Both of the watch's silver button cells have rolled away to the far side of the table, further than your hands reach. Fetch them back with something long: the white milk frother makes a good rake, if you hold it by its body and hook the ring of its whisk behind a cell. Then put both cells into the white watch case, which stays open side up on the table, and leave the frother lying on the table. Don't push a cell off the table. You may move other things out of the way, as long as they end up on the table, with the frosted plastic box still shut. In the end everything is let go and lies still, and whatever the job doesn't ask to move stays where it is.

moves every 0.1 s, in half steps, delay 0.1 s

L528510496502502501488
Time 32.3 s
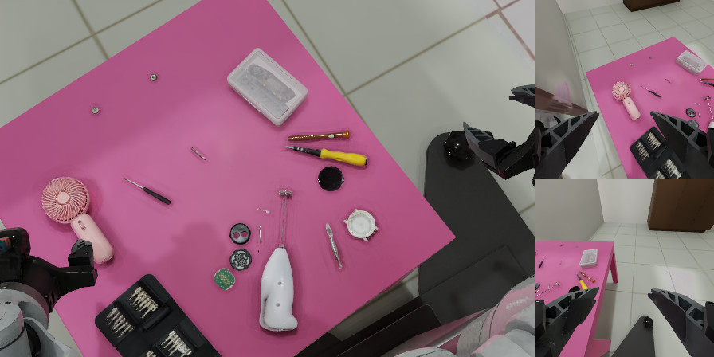C574 R573742343450558564580502560079e645657252 L429741297495581558599499510079e495671213

L556522492503504500488
L561526489501504498492
L558524489
L564526491502504501500
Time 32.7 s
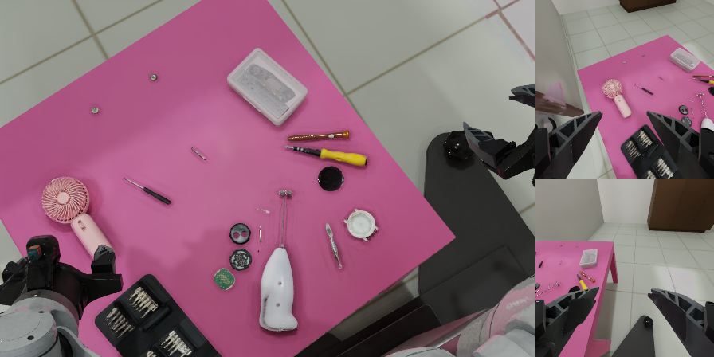C574 R573742343450558564580502560079e645657252 L439745296495580559600500509068e502671210

L576530490503506500500
L550520490
L549520492501502498500
L558522494502504501500
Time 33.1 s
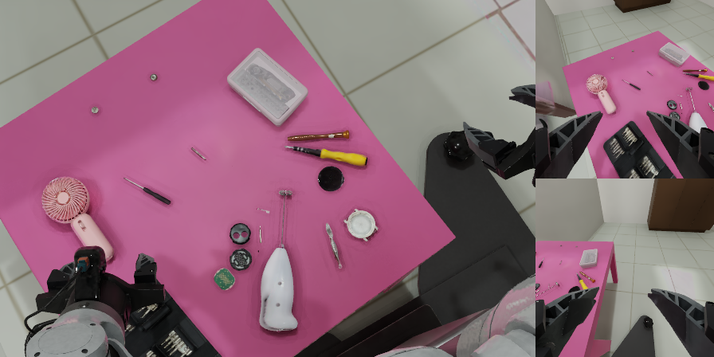C574 R573742343450558564580502560079e645657252 L449749295496579561600500506068e510671206

L577530488503506500500
L552520492
L550522490
L558522494502504501500
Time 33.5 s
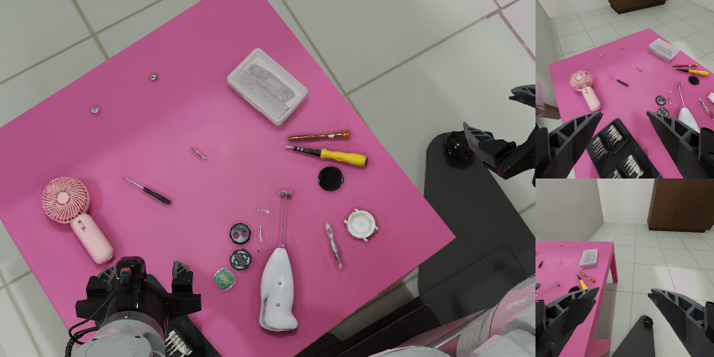C574 R573742343450558564580502560079e645657252 L460754293497578562600500504068e517670204

L576530490504506498500
L550520490
L550522490
L560524490502504501500
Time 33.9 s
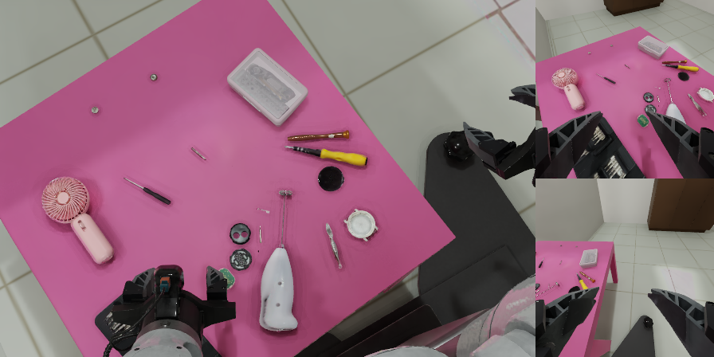C574 R573742343450558564580502560079e645657252 L471758292499577564600500502068e523669202

L577528491
L552520492
L552520492501504498500
L560524490
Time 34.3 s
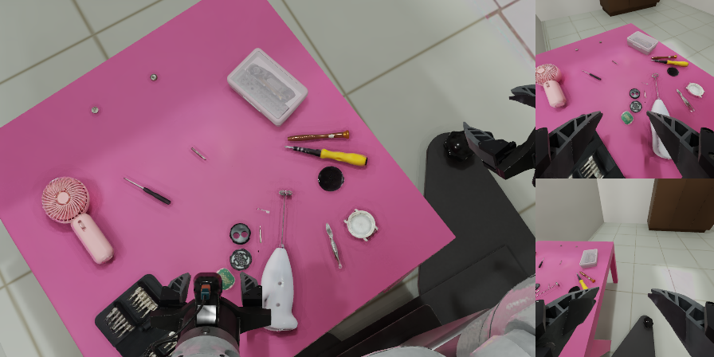C574 R573742343450558564580502560079e645657252 L482762291500576565600501499068e529668201

L572530487501504498500
L553522490
L542518491501502498500
L538516493
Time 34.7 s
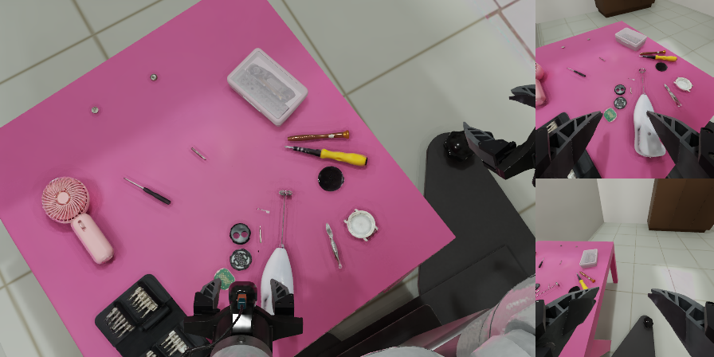C574 R573742343450558564580502560079e645657252 L492766289501575566600501497068e533666200

L540516493501504498500
L532512494
L525512494
L522510494
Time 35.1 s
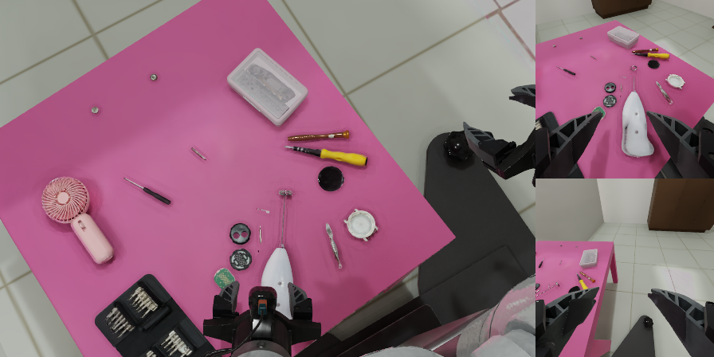C574 R573742343450558564580502560079e645657252 L498768288503575567600500496068e535666200

L519508495
L517506498
L514506498
L514504498
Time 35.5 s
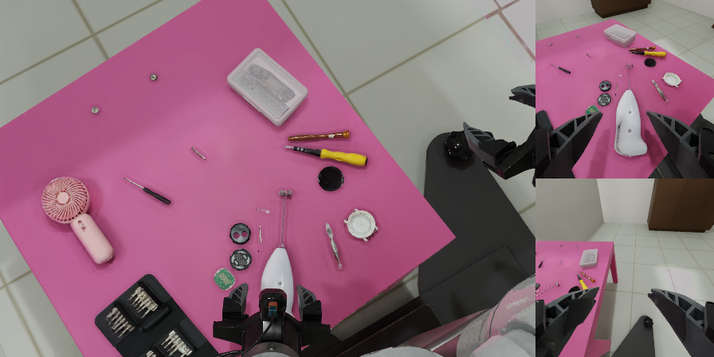C574 R573742343450558564580502560079e645657252 L501769288503575566600500496068e536665200

L515506496500502500500
L512504497
L508504496
L504502498
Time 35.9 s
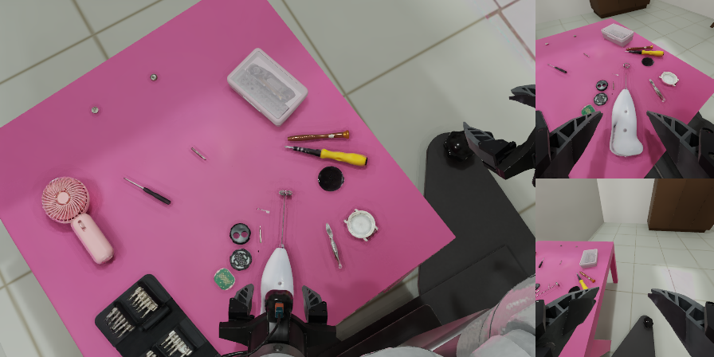C574 R573742343450558564580502560079e645657252 L502770288503575567600500495068e536665200

L504502498
L506502499
L506502499
hold
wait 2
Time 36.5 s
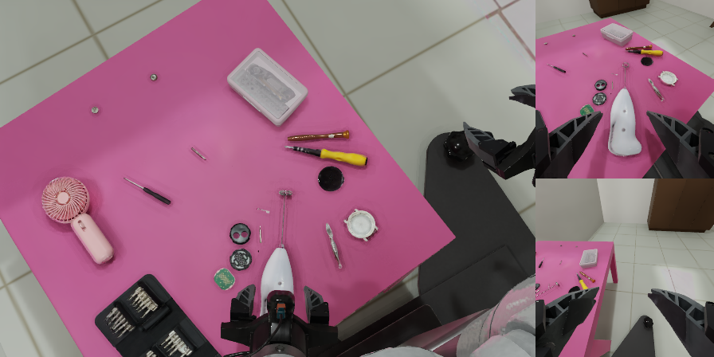C574 R573742343450558564580502560079e645657252 L503770287503575566600500495068e536665200

hold
L498514499
L496526495
L497530498
L494526501
L496524502
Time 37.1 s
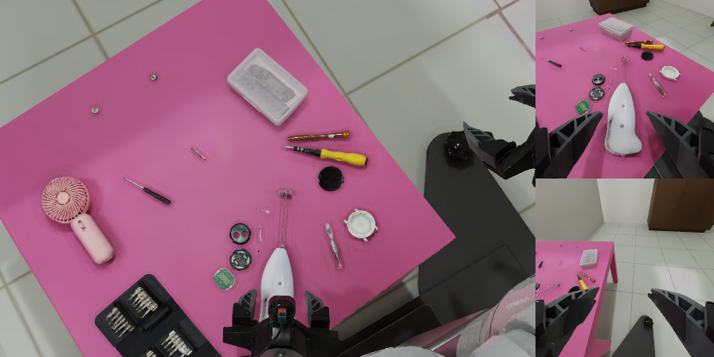C574 R573742343450558564580502560079e645657252 L504776286503575566600500495068e535667202

L496522502
L496522502
L496522502
L496516502
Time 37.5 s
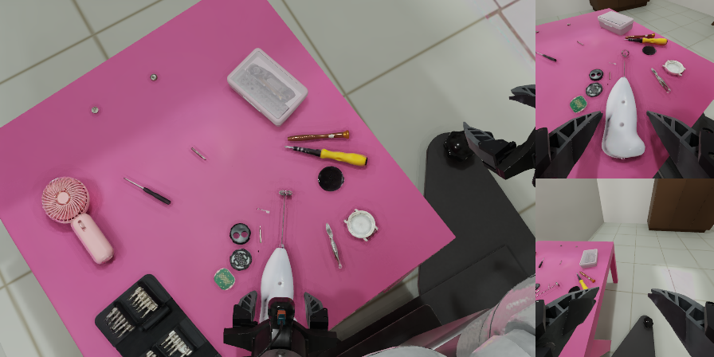C574 R573742343450558564580502560079e645657252 L503780286503575566600500495068e533669205

L496508502
L495502504502500501460
L496500502502500501460
L497500500500502500460
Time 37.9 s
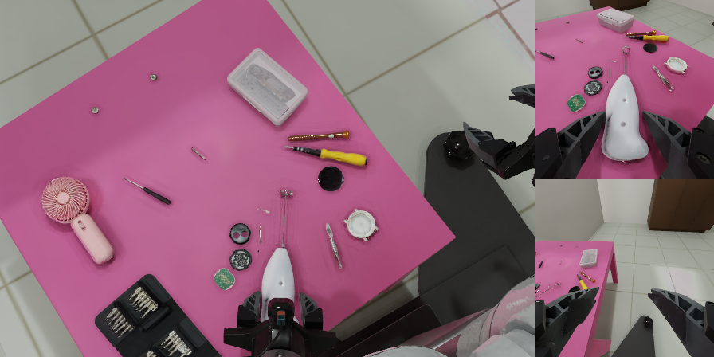C574 R573742343450558564580502560079e645657252 L503781287503574567600500495048e533670206

L496500502500502500460
L496500502500500500460
L499500502500500500460
L500492500
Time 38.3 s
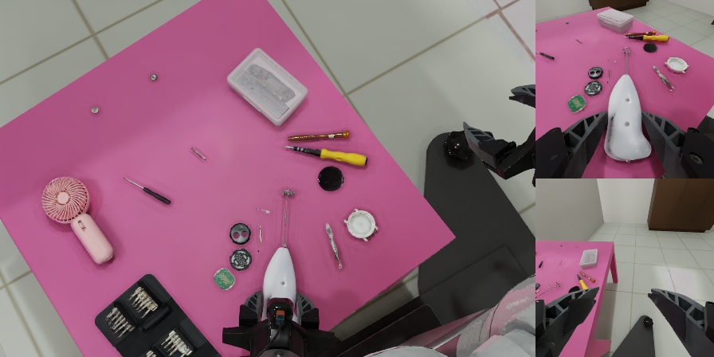C574 R573742343450558564580502560079e645657252 L503781287504574567600500495048e533670205

L500484500
L480478523500488500490
L462478544498476499490
L462478547500478500490
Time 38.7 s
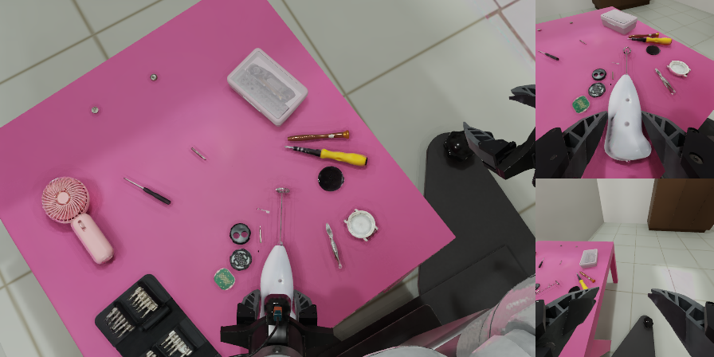C574 R573742343450558564580502560079e645657252 L500779290499576565600499502048e534669206

L458478549502478501490
L451480551500472500490
L460482550500476500490
L460484550500476500490
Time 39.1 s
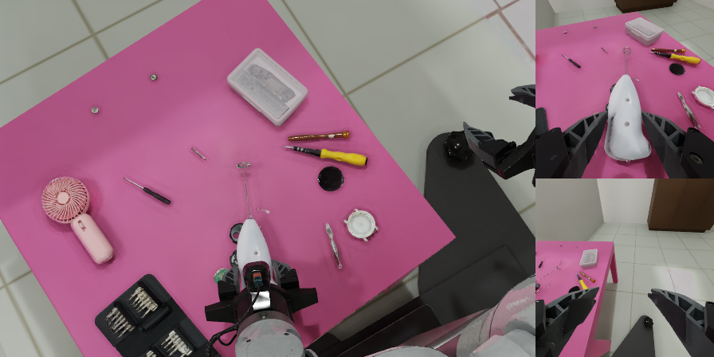C574 R573742343450558564580502560079e645657252 L493775299489576564598499519048e538671213

L453488552500470500490
L461486545502478501490
L462490544500476500490
L454496548498468499490
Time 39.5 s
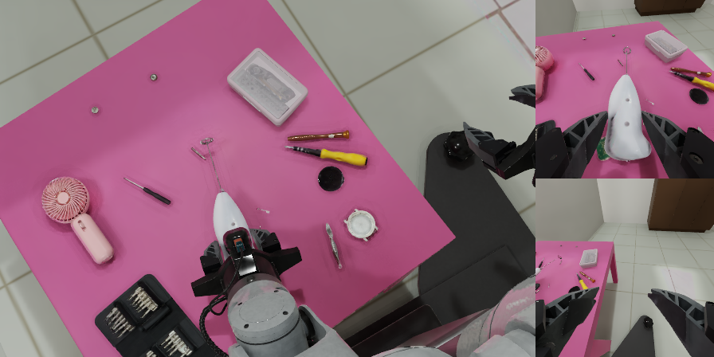C574 R573742343450558564580502560079e645657252 L485774307477577559593500536048e539674221

L468494546501478498490
Re500500500 L485496519501492498490e485506506
L474500521498484499490e485508516
Re500500500 L480500520497488500490e486508515
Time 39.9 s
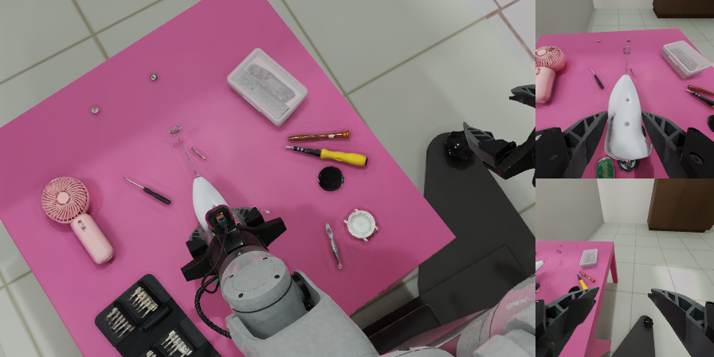C574 R573742343450558564580502560079e645657252 L479774312470578555588500548048e539675227

Re500500500 L496496522e488504503
L481500525500486500490
L477500523500486500490
Re500500500 L490496520501494498490e489504512
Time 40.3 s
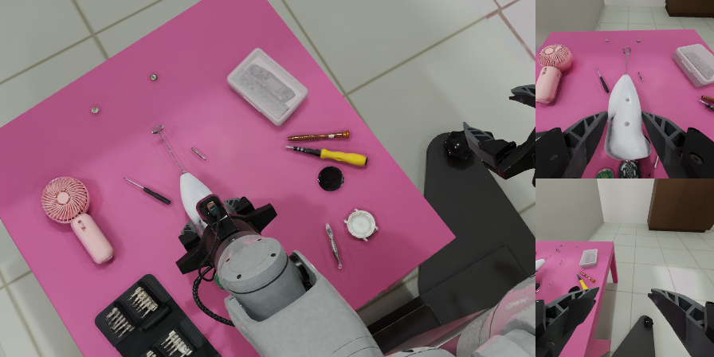C574 R573742343450558564580502560079e645657252 L476773319466577553584499555048e536677230

Re500500500 L496500502e483504489
L480500523497486500490
Re500500500 L483500522499486502490e489506524
Re500500500 L494494521503494500490e485504506
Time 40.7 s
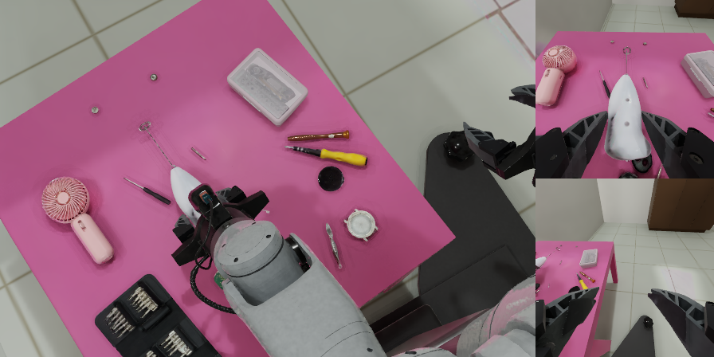C574 R573742343450558564580502560079e645657252 L473773321462578550579499561048e534677233

L477500523500486500490
L477502523498486499490
Re500500500 L490496523501494498490e488504516
Re500500500 L496498502e483502492
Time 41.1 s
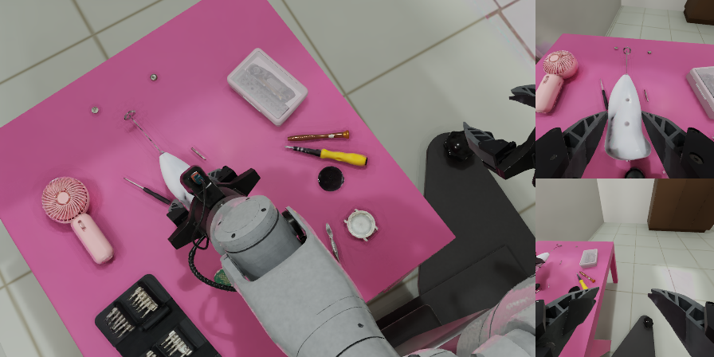C574 R573742343450558564580502560079e645657252 L470773325460578547575499566048e532678238

L480502520497488500490
Re500500500 L481502521497488500490e485502529
L475496539501484498490
L473500532500482500490
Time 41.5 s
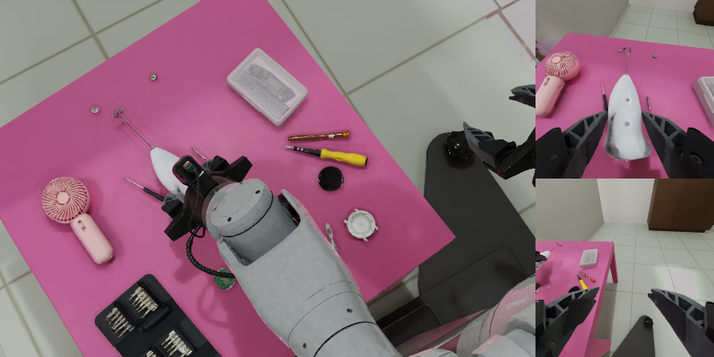C574 R573742343450558564580502560079e645657252 L467774327456580542569500572048e529679243

L471502538500484500490
L475506533500490500490
L475506526500492500490
L480504523501494498490
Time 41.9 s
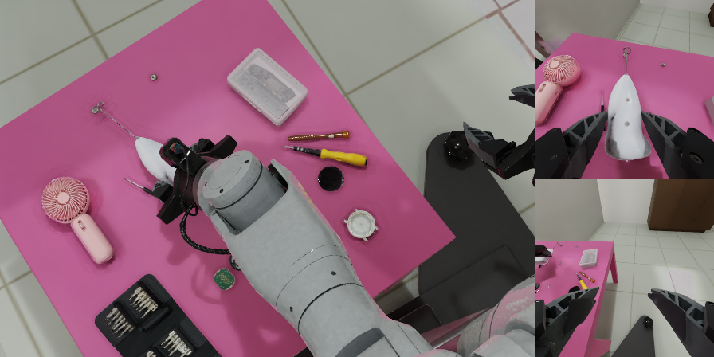C574 R573742343450558564580502560079e645657252 L462775334453580538563501578048e526678251

L484504518501494498490
L486502515
L487502510
L488502509502496501490
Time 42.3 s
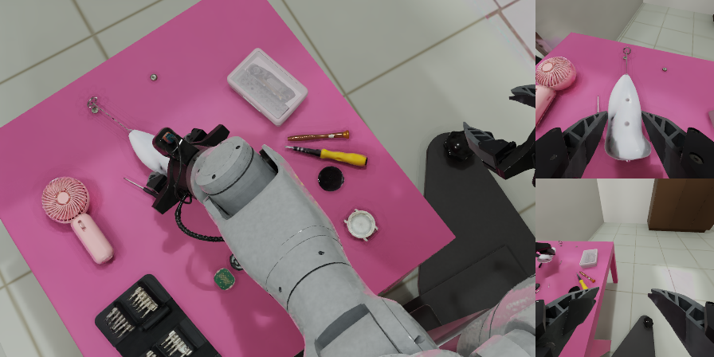C574 R573742343450558564580502560079e645657252 L460776337453580537561500579048e523678256

L487502508
L491502508500496500490e483498509
L488500509
L491498508
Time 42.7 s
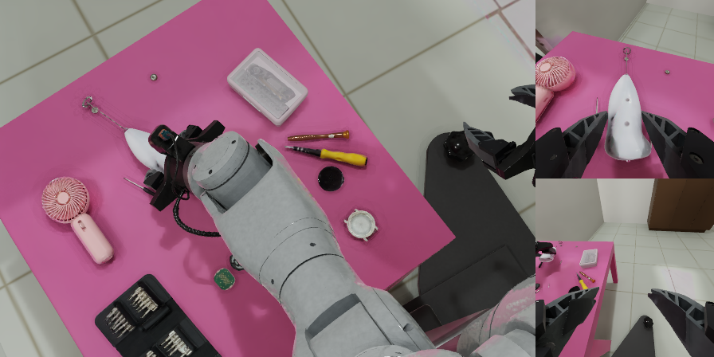C574 R573742343450558564580502560079e645657252 L458777338452580536559500581048e521677258

L495498506
L498498503
L496498502
L496496502
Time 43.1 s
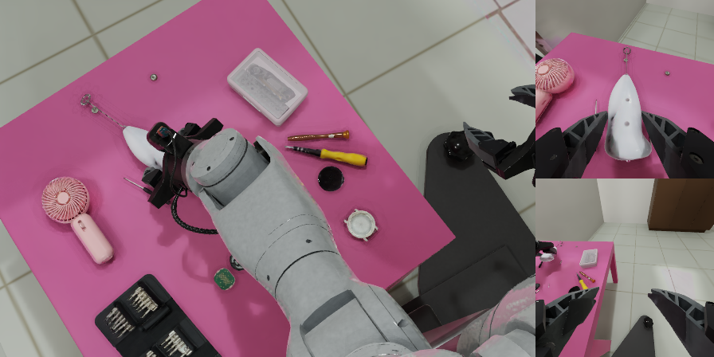C574 R573742343450558564580502560079e645657252 L458776339452580536559500580048e519677259

L496496502
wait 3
L496500502
L493502502
L494506501
L500510497
L504510498
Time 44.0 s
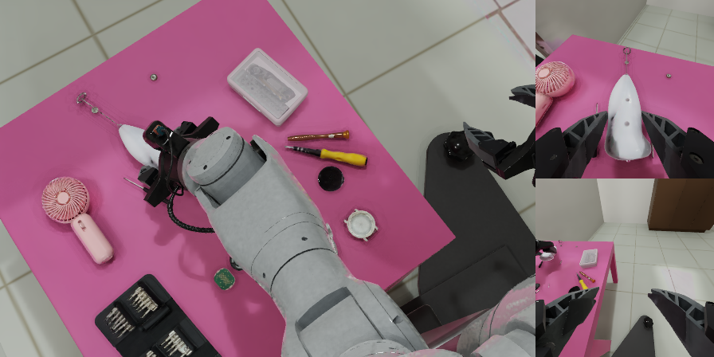C574 R573742343450558564580502560079e645657252 L457777339451579536559500581048e518677259

L504510498
L504508498498498499490
L505506496
L506502495498500496490
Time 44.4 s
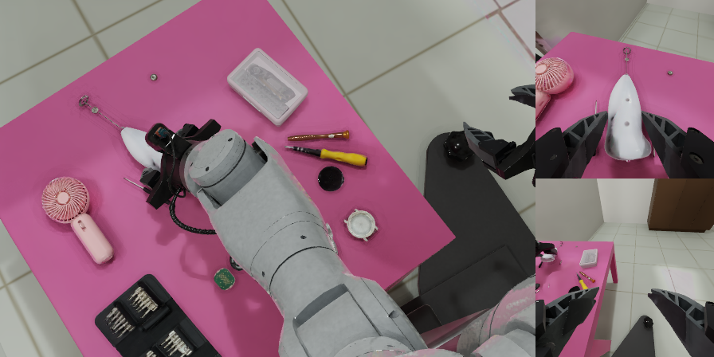C574 R573742343450558564580502560079e645657252 L457778338451580535559501581048e518677260

L512502494
L513502492
L518504489
L520504487498500496490
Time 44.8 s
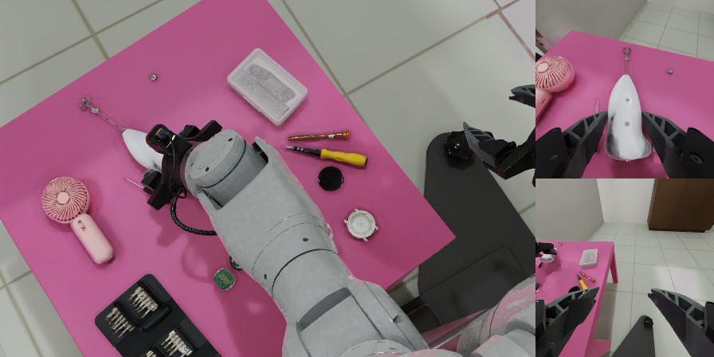C574 R573742343450558564580502560079e645657252 L459778337452580535559500581048e519677258

L522504484
L527502481
L534504478497500498490
L538504476
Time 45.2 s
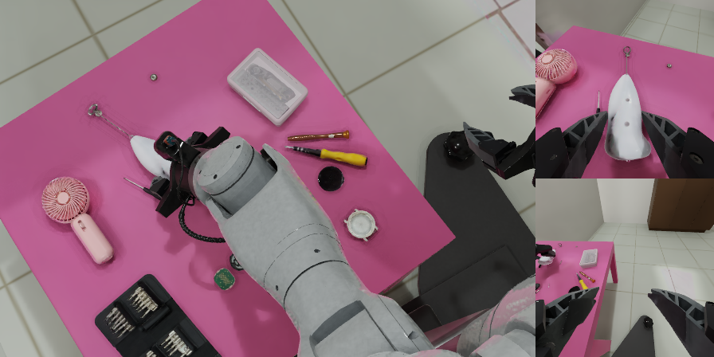C574 R573742343450558564580502560079e645657252 L463778334453581534559500581048e523678255

L534502478498500496490
L531504479e513504472
L520502487e502504481
L516502489
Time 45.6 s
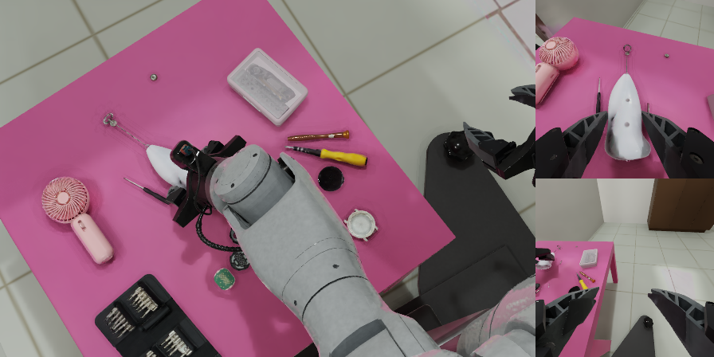C574 R573742343450558564580502560079e645657252 L468778331455583533559500581048e526678251

L513502490
L514502488
L514502491
L515502494498500499490
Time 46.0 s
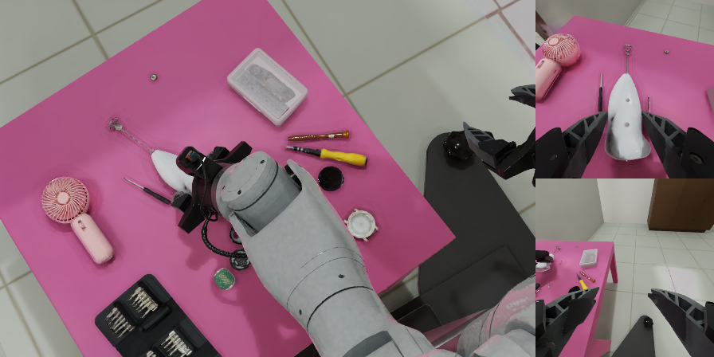C574 R573742343450558564580502560079e645657252 L470778329454583533559500581048e527678249

L511502496
L511502496
L513502492498500496490
L513502492e497502488
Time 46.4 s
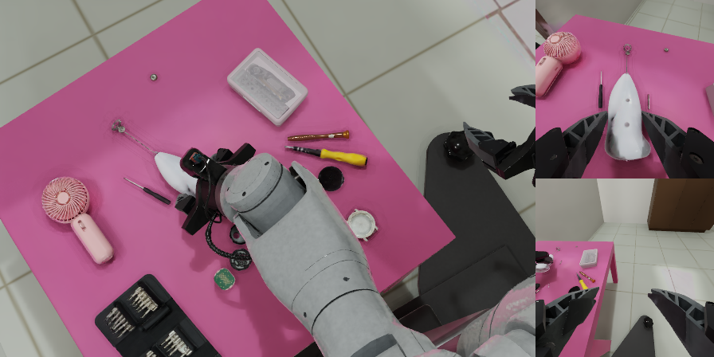C574 R573742343450558564580502560079e645657252 L471778328455583533559500581048e528678248

L508502496e493502490
L502502497
L502502497
L502502497
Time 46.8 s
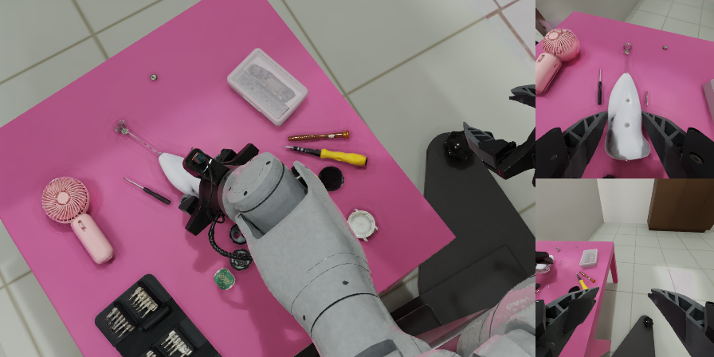C574 R573742343450558564580502560079e645657252 L472778328456584532559500581048e528679247

L502502497
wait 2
L508502493
L511502488
L519502485498500499490
L525500484
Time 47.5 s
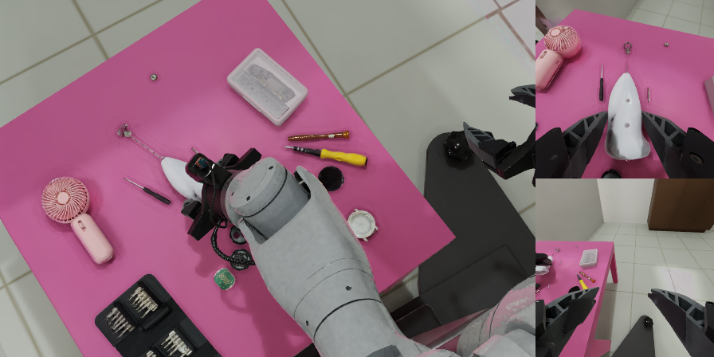C574 R573742343450558564580502560079e645657252 L473778326456584532558500581048e529679245

L535500481498502496490
Re500500500 L522500487e503500480
L524500485
L533500477
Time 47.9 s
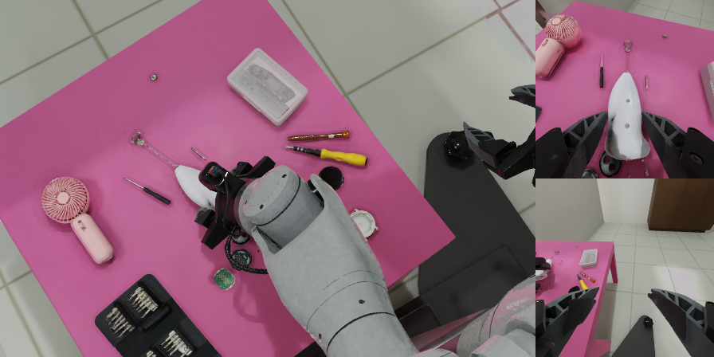C574 R573742343450558564580502560079e645657252 L479778323457585531559500581048e531678241

Re500500500 L527502481e505498476
L532500481498500499490
L527496481
L533500477500500497490
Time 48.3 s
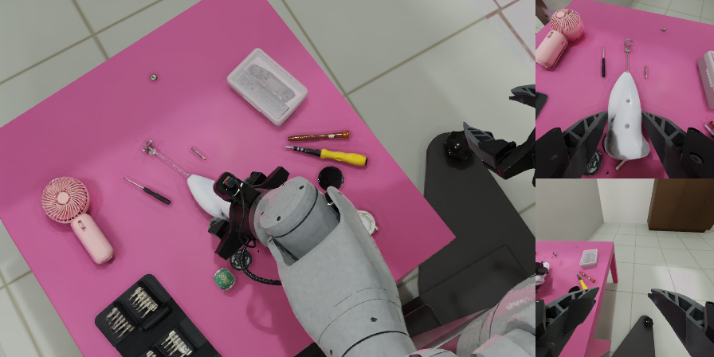C574 R573742343450558564580502560079e645657252 L485779318458585530559501581048e533678237

L524500485
L516500492498500496490
L510496497
L504492501
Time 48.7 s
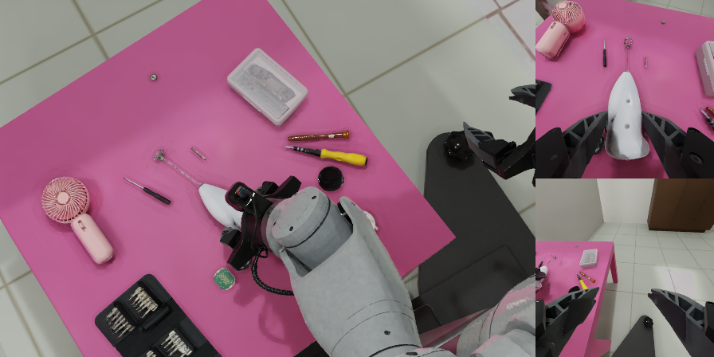C574 R573742343450558564580502560079e645657252 L488778316459586530559500581048e535677234

L499484502
L498478506e494500488
L489476532502504501490e481506505
L478476559500510503490
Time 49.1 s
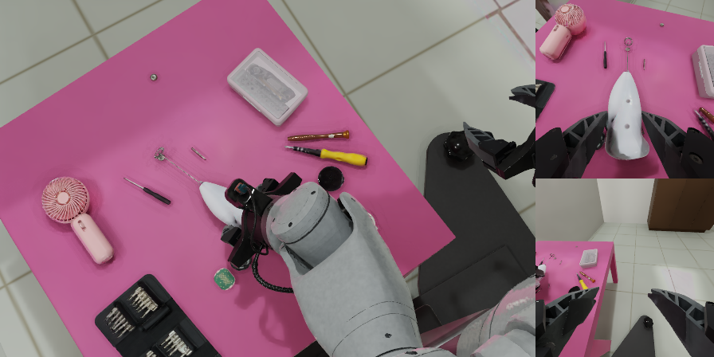C574 R573742343450558564580502560079e645657252 L488775317460587530560500580048e534677234

L481482551502506501490
L480488553502508501490
L478494559500510500490
L476488562502510501490
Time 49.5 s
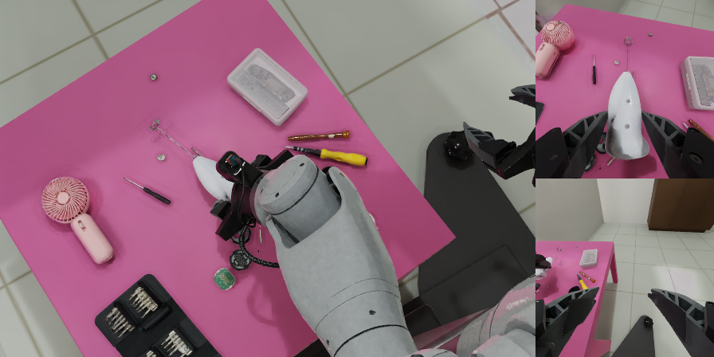C574 R573742343450558564580502560079e645657252 L483773328461586532564500576048e530678240

L476492562502510501490
L478500559500510500490
L476500557500510500490
L485498536500506500490
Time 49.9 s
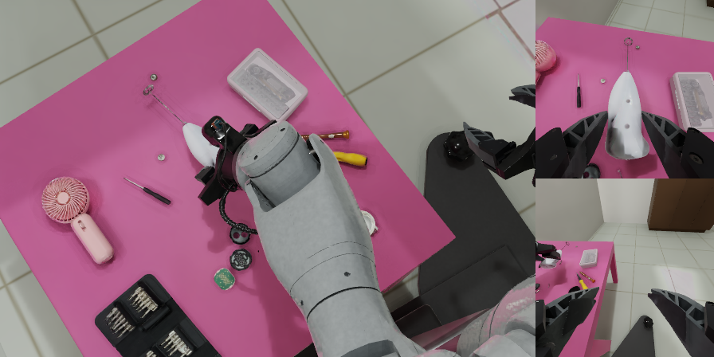C574 R573742343450558564580502560079e645657252 L479772339464586535569500572048e524679248

L489506527
L491514526500504500490
L489512527
L491508521
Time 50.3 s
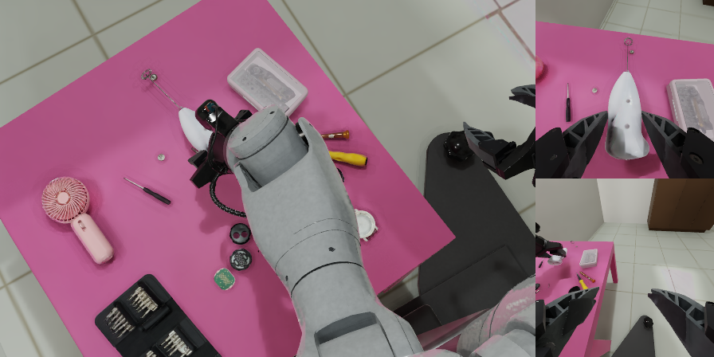C574 R573742343450558564580502560079e645657252 L478774344465586536571500570048e520678254

L494506518
L495506516500502500490
L496504515
L496502515
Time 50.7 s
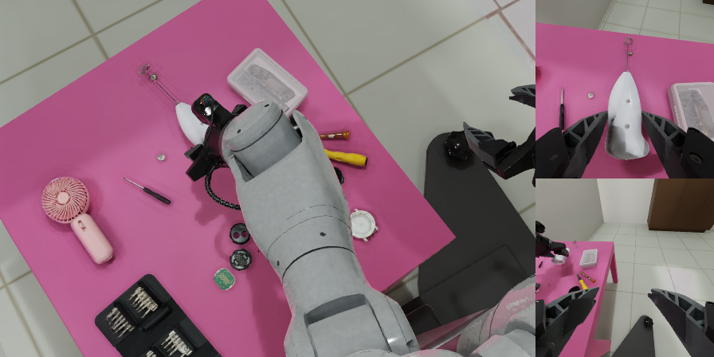C574 R573742343450558564580502560079e645657252 L476776346465587535571501570048e518677258

L496502515
L498504513502502501490
L499502512
L501500508
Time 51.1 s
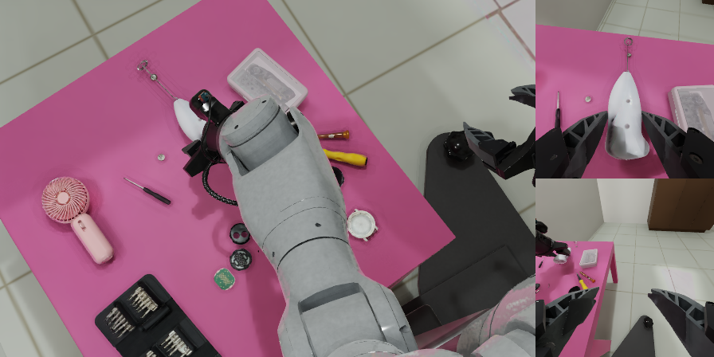C574 R573742343450558564580502560079e645657252 L476777347465586536572501569048e517676260

L500498507
L501498506
L501498506
L501498506
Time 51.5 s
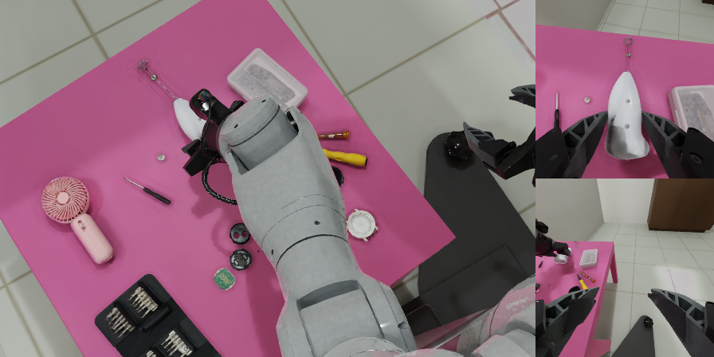C574 R573742343450558564580502560079e645657252 L475777348464586536572501569048e516676261

L502498504
hold
hold
hold
